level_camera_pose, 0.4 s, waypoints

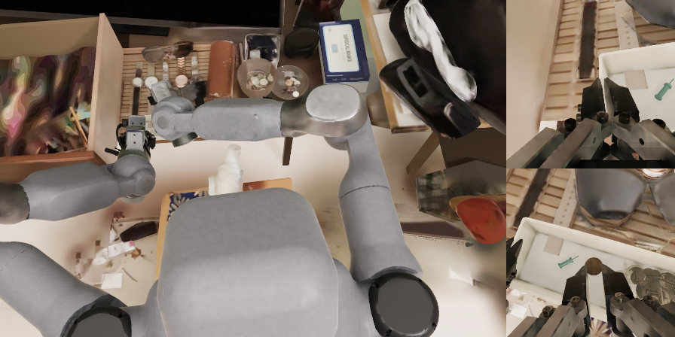R -253 1092 615, -24 86 44, 88 1 47, 15. L -338 1105 613, -19 60 78, 97 22 7, 5. Camera 1139, -1 92 40, 100 1 0
R437773404476586544588501547015 L415776403481560578597522507005

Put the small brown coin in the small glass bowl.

R476767408474586545587500549008 L415776403481560578597522506001
